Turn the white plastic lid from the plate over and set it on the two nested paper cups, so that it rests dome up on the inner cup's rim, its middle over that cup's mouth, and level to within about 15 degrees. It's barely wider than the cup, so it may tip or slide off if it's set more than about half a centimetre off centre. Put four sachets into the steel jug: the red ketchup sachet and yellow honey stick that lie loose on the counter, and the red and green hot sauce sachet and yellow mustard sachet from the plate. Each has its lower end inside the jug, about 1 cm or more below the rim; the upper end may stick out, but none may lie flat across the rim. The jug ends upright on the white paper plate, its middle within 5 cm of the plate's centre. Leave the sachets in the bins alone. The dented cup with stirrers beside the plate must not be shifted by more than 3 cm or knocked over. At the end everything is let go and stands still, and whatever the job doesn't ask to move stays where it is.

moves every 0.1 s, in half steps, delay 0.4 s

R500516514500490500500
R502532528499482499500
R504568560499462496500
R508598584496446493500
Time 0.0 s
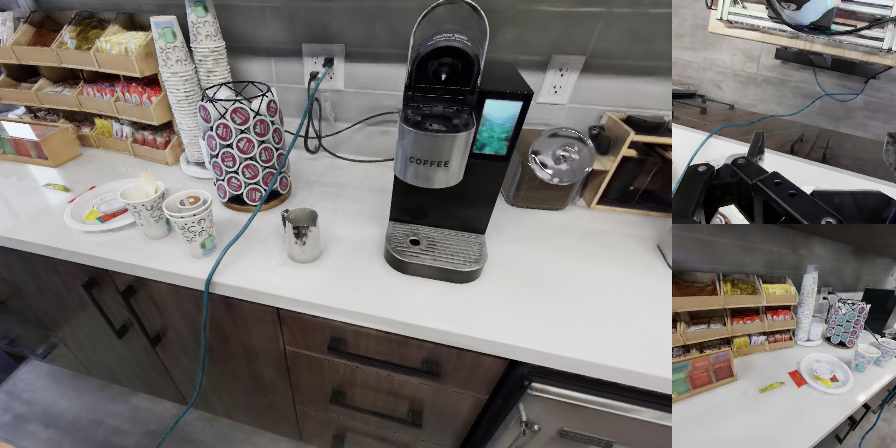C537 R338510340521594472403524508088e344457244

R510626606492434488500
R508642619488428487500
R508650628486426485500
R506652632483426485500
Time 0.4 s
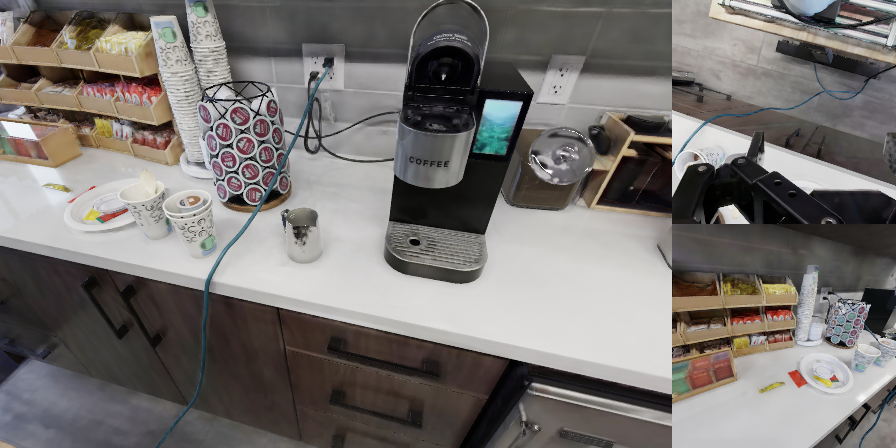C537 R338517346525594475403524494088e344455248

R505650633481428485500
R504648634478430485500
R501648637475432485500
R499646641475436485500
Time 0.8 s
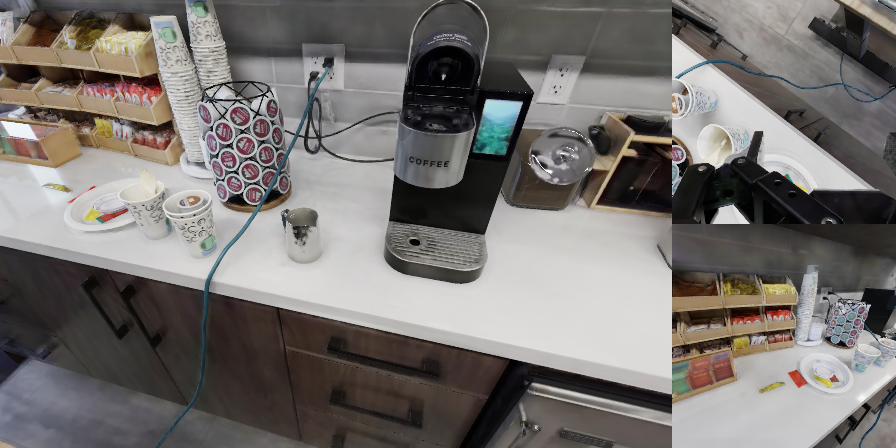C537 R340541366541589483416530455088e346452266

R495646646472438485500
R493646650471438484500
R492648651467438482500
R492650654465438481500
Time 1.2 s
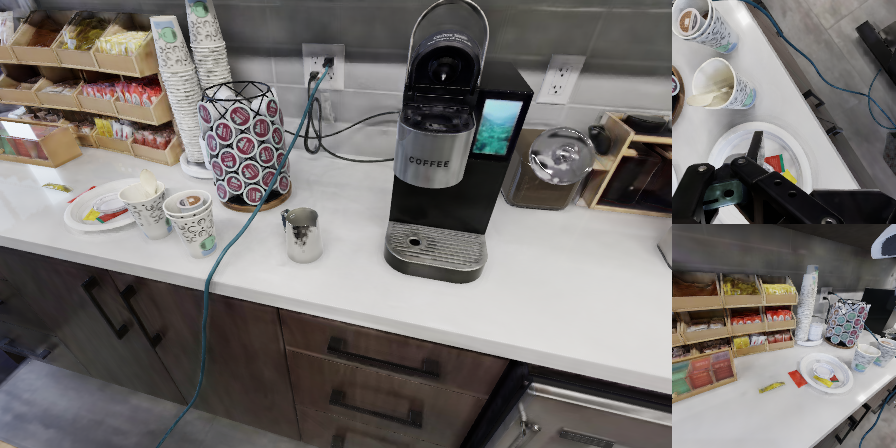C537 R343563384555583490440530426088e347455291

R493646650462442478500
R498640643462446475500
R500618624465454475500
R500598610469460477500
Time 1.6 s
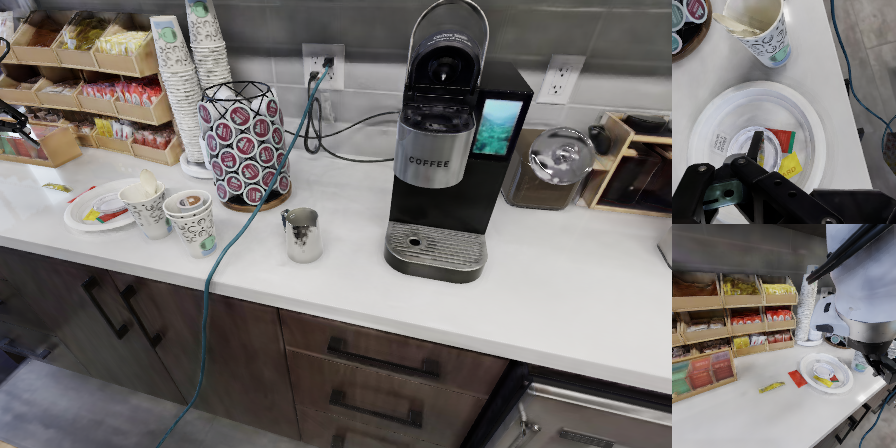C537 R343585403565576497471521407088e348467317

R498566588476470481500
R498542571482478484500
R500516550489486488500
R500498535495492491500
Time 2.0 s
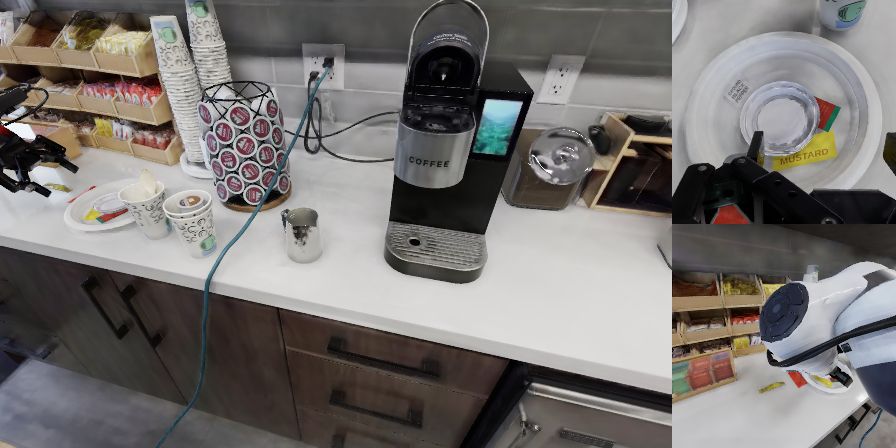C537 R343604418573569501496506400088e345483335

R501488524499496493500
R504484518500498494500
R504486516
R504488513
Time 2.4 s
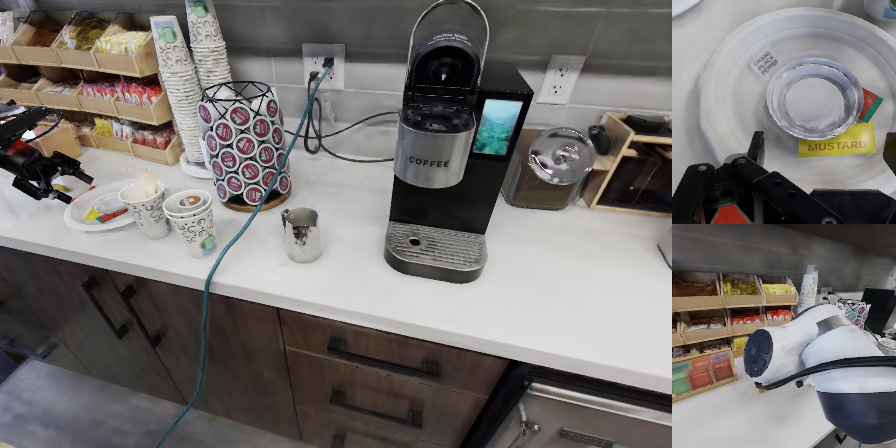C537 R343610423575566502503500400088e343491341

R503490511
R504490510
R504490510
R504490510
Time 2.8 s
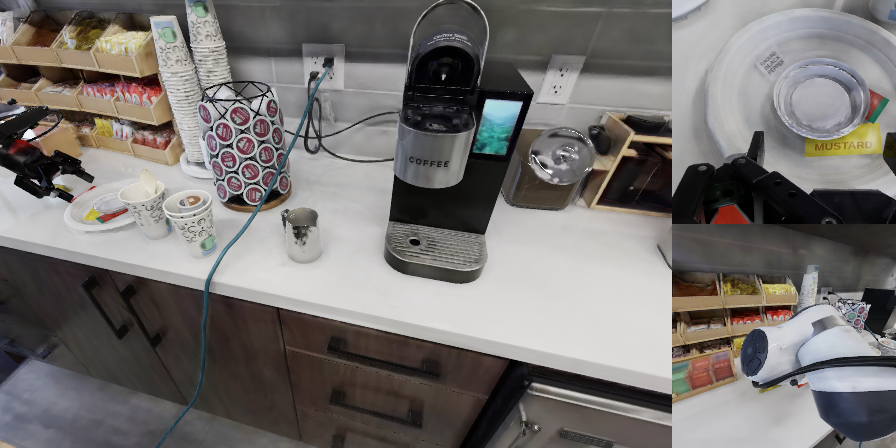C537 R343609424575566502503500400088e343492342

R504490510
R504490510
R503492511
R500494508
R500498506
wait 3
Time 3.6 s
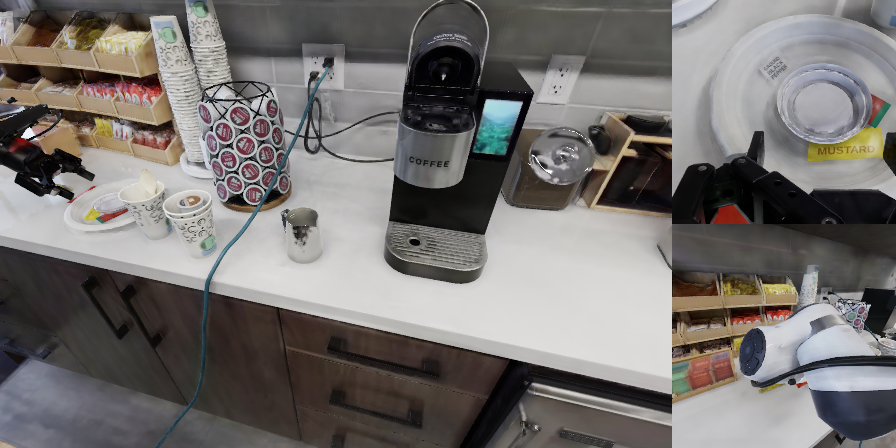C537 R343608425576565503504500400088e342492342

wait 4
R512514489
R525528479
R536552477
R542570480
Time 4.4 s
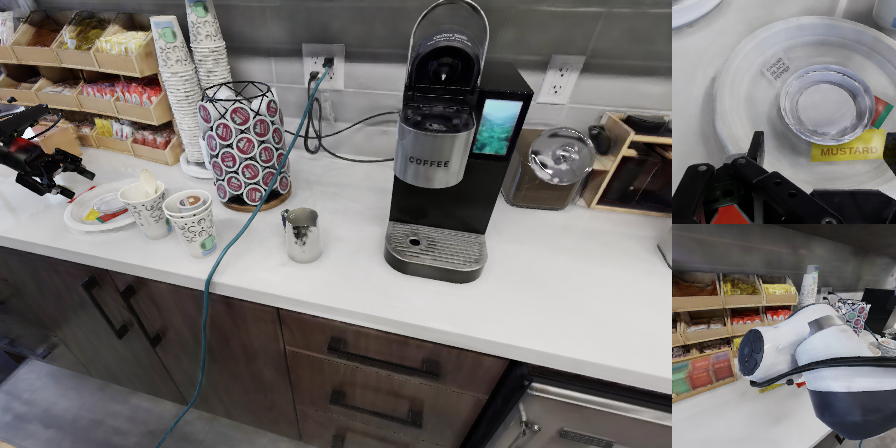C537 R343608426577564503504500400088e342493342

R540564484
R537550490504500504500
R533528491506500506500
R528510492506500506500
R519502491504500507500
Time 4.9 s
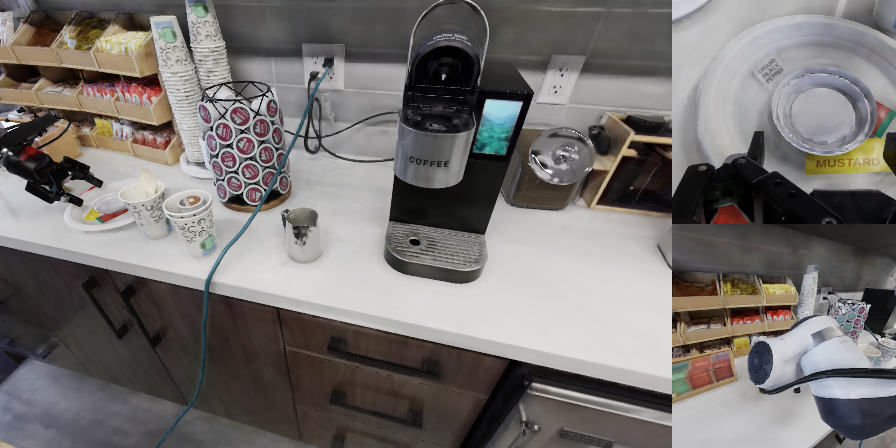C537 R349615424578562502504498400088e343495343

R510500490504500507500
R503500489504500507500
R500498489504500507500
R499498487504500507500
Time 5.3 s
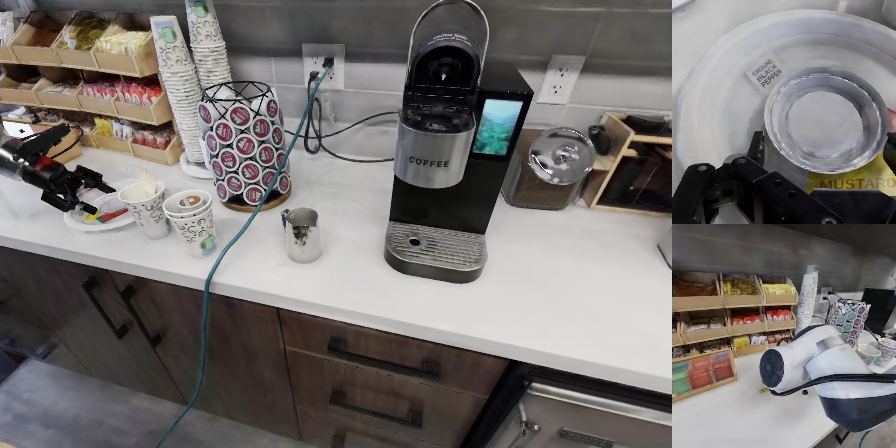C537 R354619424578562502504498400088e344497344

R499498487504500507500
R499498487506500506500
R499498487506500506500
R500498486504500504500
R500498486504500504500
R500498489504500504500
R500498489506500506500
R500498489506500506500
R500498489506500506500
R500498489506500506500
R500498489506500506500
R502496487
R505494487
R502494490
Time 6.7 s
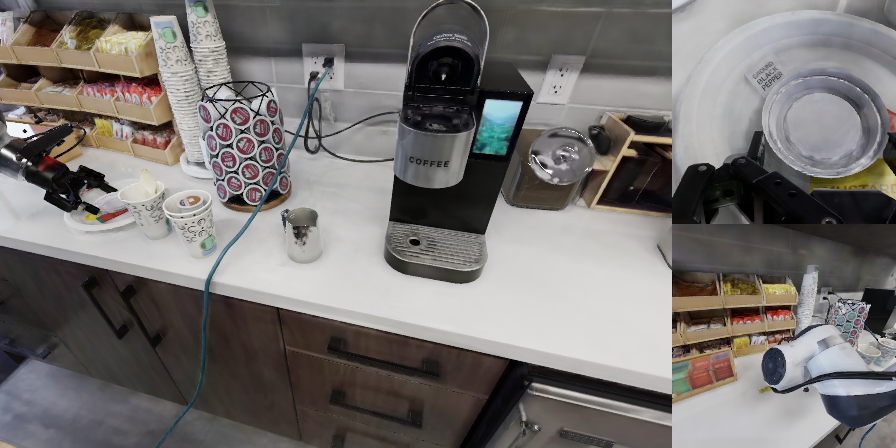C537 R354619424578563502504499400088e345496344

R500496494
hold
hold
R497502500
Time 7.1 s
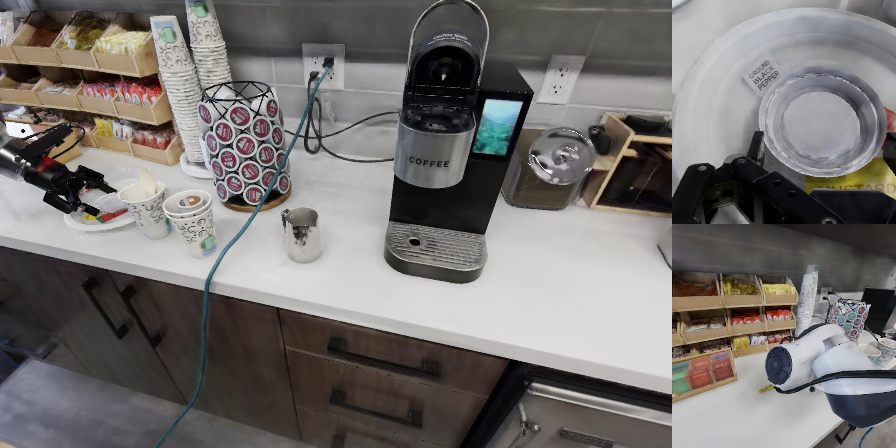C537 R354619423577564504504500400088e346495344

hold
hold
R497502500499500501460
R499502501499500501460
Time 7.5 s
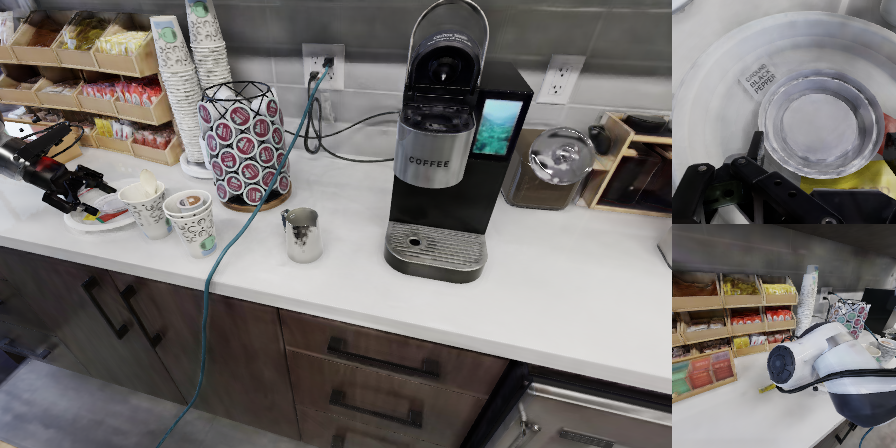C537 R354618422577564504504501400088e346494343

R499502501497500500460
R500502500497500500460
R500502500497500500460
R500502500497500500460
hold
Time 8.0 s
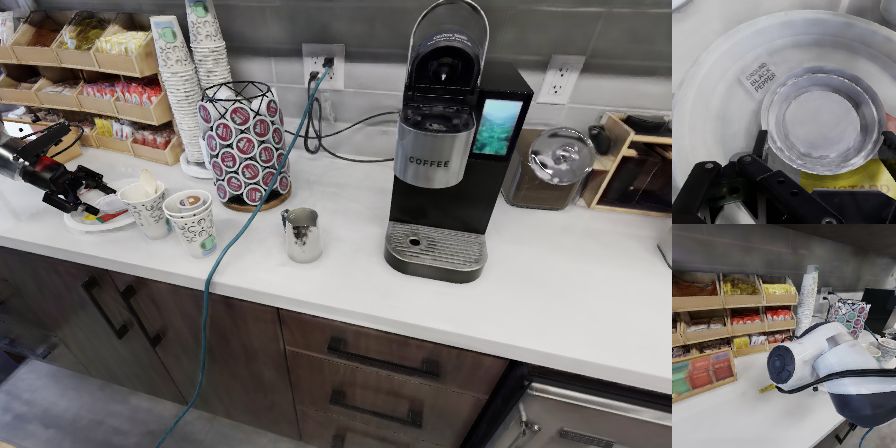C537 R354618422576564504504501400083e346494343

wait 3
R500482500500502500490
R500460500503504500490
R503446500528526498490
R507434496554546496490
R510432490579566494490
R510432485595578493490
